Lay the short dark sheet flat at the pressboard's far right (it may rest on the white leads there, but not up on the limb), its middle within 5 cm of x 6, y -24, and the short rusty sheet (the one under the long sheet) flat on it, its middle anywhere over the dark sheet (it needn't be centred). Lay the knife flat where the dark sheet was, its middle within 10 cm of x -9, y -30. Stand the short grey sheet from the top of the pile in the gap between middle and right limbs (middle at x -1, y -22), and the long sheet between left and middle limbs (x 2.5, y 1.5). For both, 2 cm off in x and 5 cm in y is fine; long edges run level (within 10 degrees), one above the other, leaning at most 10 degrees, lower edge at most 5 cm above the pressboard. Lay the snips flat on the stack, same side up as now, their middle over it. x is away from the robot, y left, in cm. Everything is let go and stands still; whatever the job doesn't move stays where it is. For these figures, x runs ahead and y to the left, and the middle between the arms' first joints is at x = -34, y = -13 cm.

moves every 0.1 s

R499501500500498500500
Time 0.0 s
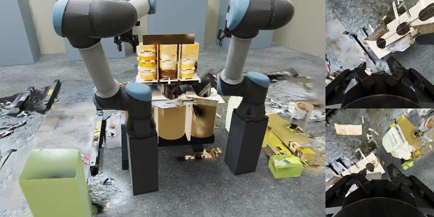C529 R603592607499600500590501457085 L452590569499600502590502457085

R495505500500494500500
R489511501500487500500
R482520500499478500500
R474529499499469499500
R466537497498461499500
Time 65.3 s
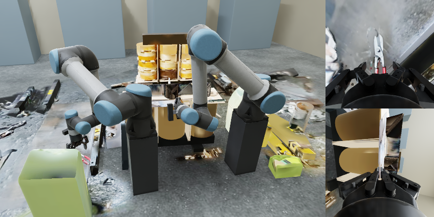C529 R520663550481530594494404529004 L364751548500600500564500577085

R500496500
R500492500
R500483501
R500475501
R500477501
R500482501
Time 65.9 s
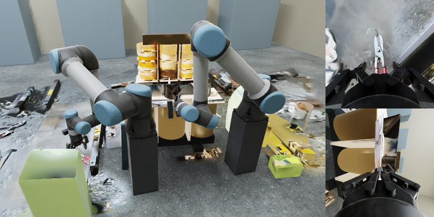C529 R520659550481530594494405529003 L364751548500600500564500577085

R500489500
R501493500
R501496500
R501497500
R501498500
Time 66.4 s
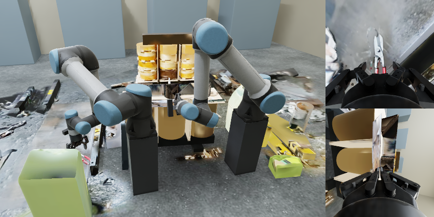C529 R520657550481530594494405529003 L364751548500600500564500577085

hold
hold
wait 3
R500479500493500499497
R500457500487501498497
R497442506482501498497
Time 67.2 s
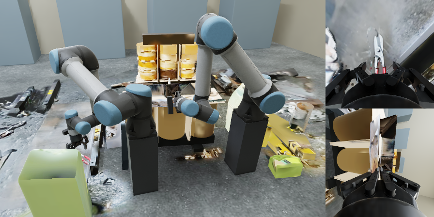C529 R520653550481534592493406533003 L364751548500600500564500577085

R494434512479502497497
R494445516475502497497
R493457518472502496497
R490467522470502496497
R487472526468502496497
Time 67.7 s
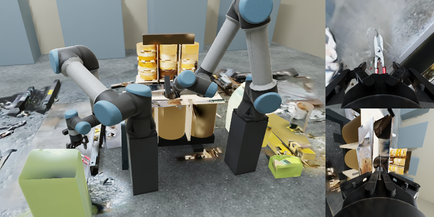C529 R517637555485557581490418556003 L364751548500600500564500577085

R484474530467502496497
R482474533467502496497
R481473534467502496497
R480472535467502496497
R480472535467502496497
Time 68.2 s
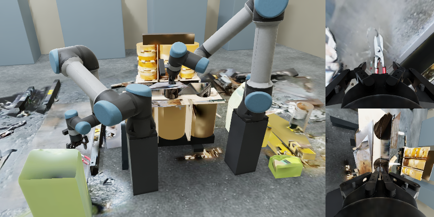C529 R512630564491582557488442581003 L364751548500600500564500577085

R480471535466503496497
R480471536466503496497
R480471536466503496497
R480470536466502496497
R480471536467502496497
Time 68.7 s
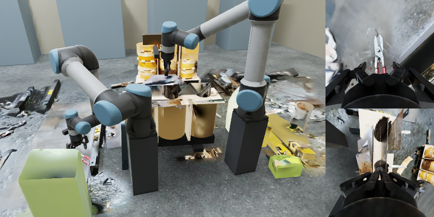C529 R506622575496597525488475596003 L364751548500600500564500577085

R484478527475502497497
R489485519483501498497
R493491511490501499497
R496496506495500499497
R497499503
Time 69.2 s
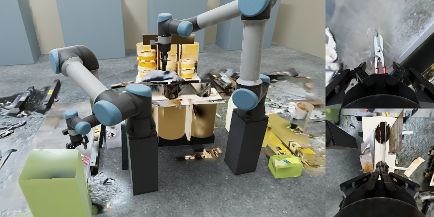C529 R503618580499600508489492599003 L364751548500600500564500577085

R498500502
hold
hold
hold
hold
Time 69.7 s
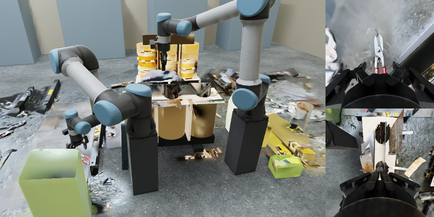C529 R503618581499600507489493599003 L364751548500600500564500577085

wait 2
R500503501
R500507502500501499497
R500511504500501498497
R501514505500501497497
R501515505500500497497
R501516505
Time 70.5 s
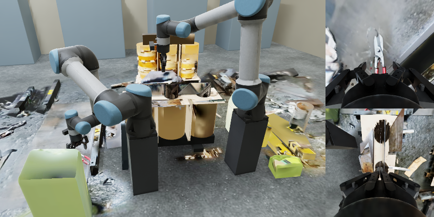C529 R502620582501600507489493599003 L364751548500600500564500577085

R501516504
R501517503
R501517504
R501516505
R500514508
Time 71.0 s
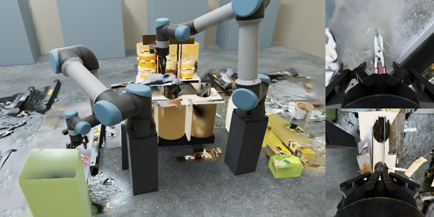C529 R502625583502600507489493599003 L364751548500600500564500577085

R500512510501501499497
R500511512
R500510513
R499511510
R498511507501500500497
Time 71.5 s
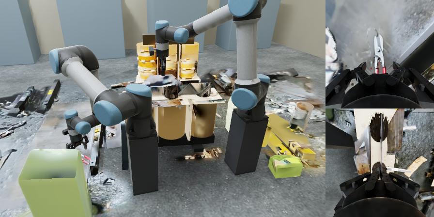C529 R502628586502600508489492599003 L364751548500600500564500577085

R496511505
R496511503502500500497
R496512501
R496512500
R496513499
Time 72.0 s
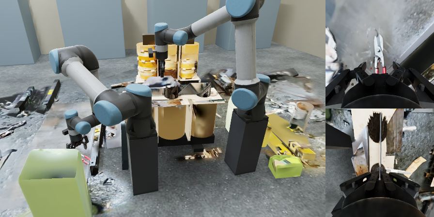C529 R500631587502600509489491599003 L364751548500600500564500577085

R496513499502500500497
R496513499
R496513499
R494512499
R492511500
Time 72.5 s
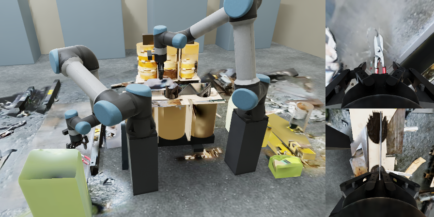C529 R499635587502599511489490599003 L364751548500600500564500577085

R491510500
R490509500499500499497
R491507500
R491506500
R491506500
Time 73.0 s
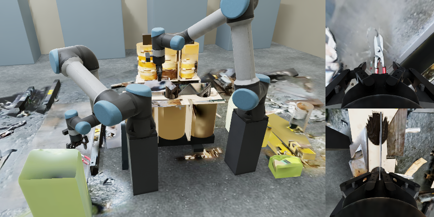C529 R496637587502599510489490599003 L364751548500600500564500577085

R492505500499500500497
R492505500
R492504500
R492504500498500500497
R493503500
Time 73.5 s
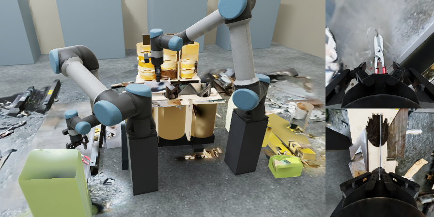C529 R494639587503600509489491599003 L364751548500600500564500577085

R493503500
R494503500
R494503500
R495503499
R495502499
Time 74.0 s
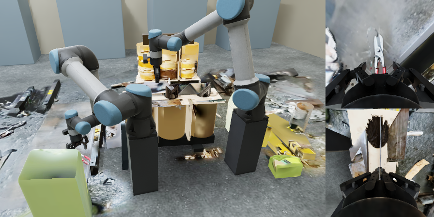C529 R493640587503600508489492599003 L364751548500600500564500577085

R495502499
R496501500
R496501500
R496501500
R496501500499500500497
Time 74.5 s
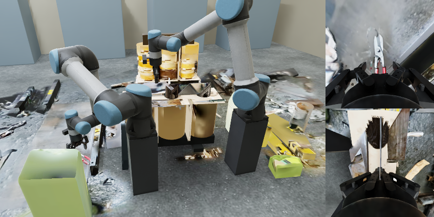C529 R492641587503600508489493599003 L364751548500600500564500577085

R496502500
R496502500
R496502500
R496502500
R496501500
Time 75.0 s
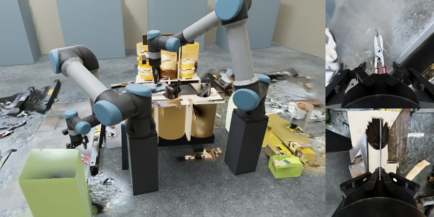C529 R491641587503600507489493599003 L364751548500600500564500577085

R497501500
R498500500
hold
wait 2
R499499500500500500514
R499499500500500500513
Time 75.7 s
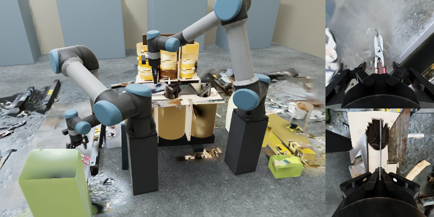C529 R490641587503600507489493599003 L364751548500600500564500577085

R500500500500500500513
R500500500500500500513
R500497500500500500508
R500494500
R500487500
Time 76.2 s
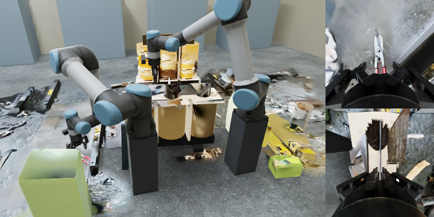C529 R490641587503600507489493599016 L364751548500600500564500577085

R501479500
R504475495503493503540
R507472490507486505540
R506478490507486505540
R506485492506489504540
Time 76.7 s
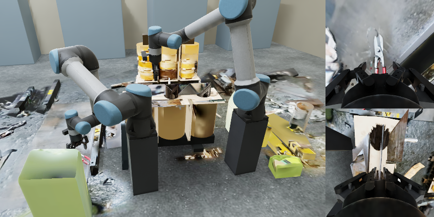C529 R491634586499599511482489598031 L364751548500600500564500577085

R504491494504493502540
R503495497502497501540
R503497498501498501531
R502499498501499500529
R502499499500500500525
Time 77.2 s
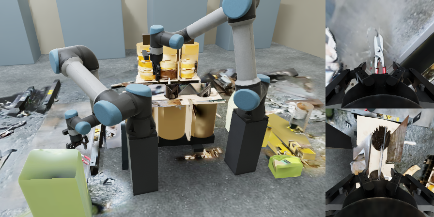C529 R491633585497599513478487597076 L364751548500600500564500577085

R502500499500500500515
hold
hold
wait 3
R502510493
R511533474
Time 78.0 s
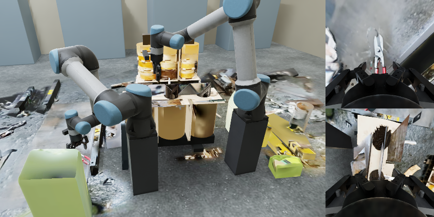C529 R492633584497599513478486597085 L364751548500600500564500577085

R524561449
R540583427
R536572436
R544571433
R540557444
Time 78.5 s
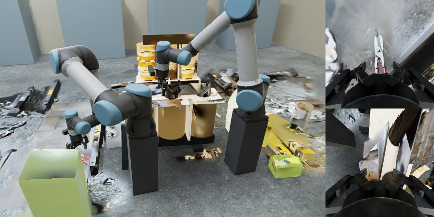C529 R501653567497599513478487597085 L364751548500600500564500577085

R531541459
R521526474
R512515486
R507508493
R503505496
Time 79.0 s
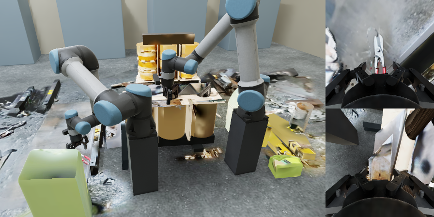C529 R507660559497599513478487597085 L364751548500600500564500577085

R502503498
R501503499
hold
hold
hold
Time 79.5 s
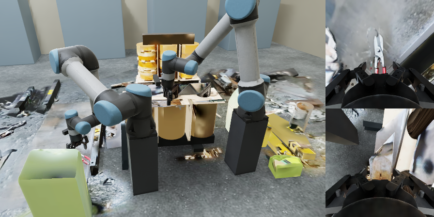C529 R508661559497599513478487597085 L364751548500600500564500577085

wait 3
R499504501501499500500
R498509502
R498513503
R498517503
R499515502
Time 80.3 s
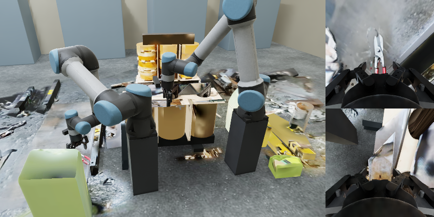C529 R507664559497599514477486596085 L364751548500600500564500577085

R500512501
R500508502
R500505503499500500500
R500503505
R499502505498500500500
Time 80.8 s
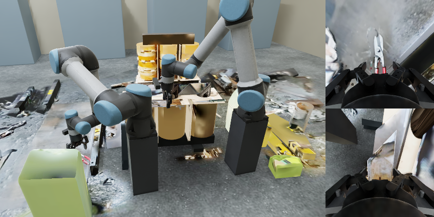C529 R507666560497599514477486596085 L364751548500600500564500577085

R499501505496500500500
R499501503495500499500
R499501502494500499500
R499502501494500499500
R499501501495500499500
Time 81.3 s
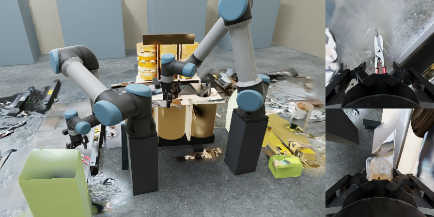C529 R507667561498600509477491597085 L364751548500600500564500577085

R499501501496500499500
hold
hold
R499500501499500500496
hold
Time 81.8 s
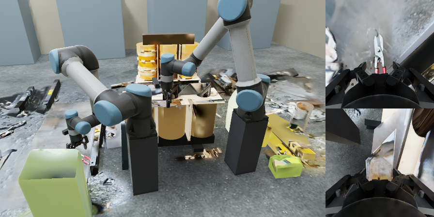C529 R507667561499600506477494597085 L364751548500600500564500577085

hold
hold
hold
hold
hold
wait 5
